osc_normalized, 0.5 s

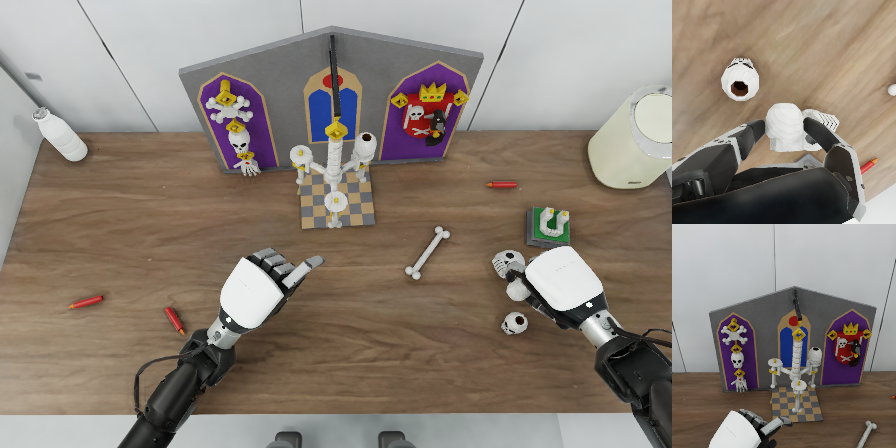R 370 -330 64, 23 -4 -97, 77 61 16, 35, tips -10 127 179, -7 183 173, -12 129 110, -34 125 105, -51 127 109. L 388 44 126, 46 -69 -55, 16 -55 82, 49, tips 56 120 171, 51 191 164, 41 131 105, 62 128 97, 78 128 96. Camera 149 0 849, 41 0 -91, -1 -100 0

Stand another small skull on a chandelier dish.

[0.057, 0.364, 0.008, 0.410, 0.228, -0.008, 1.00, 0.000, 0.000, 0.000, 0.000, 0.000, 0.000, 0.000, 0.000, 0.000, 0.000, 0.000, 0.000, 0.000, 0.000, 0.000, -0.011, -0.178, -0.062, 0.064, -0.022, -0.108, -0.11, 0.000, 0.000, 0.000, 0.000, 0.000, 0.000, 0.000, 0.000, 0.000, 0.000, 0.000, 0.000, 0.000, 0.000, 0.000]
